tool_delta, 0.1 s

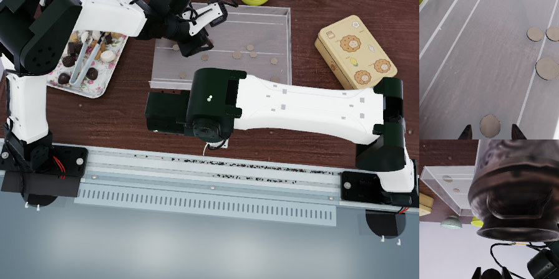R 41 624 304, 16 71 69, -99 9 14, 17. L 5 800 521, 61 76 22, 35 -1 -94, 35. Camera 817, 1 95 30, 100 -2 0

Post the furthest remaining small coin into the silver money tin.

R509519497492499504495 L511495499499507501500
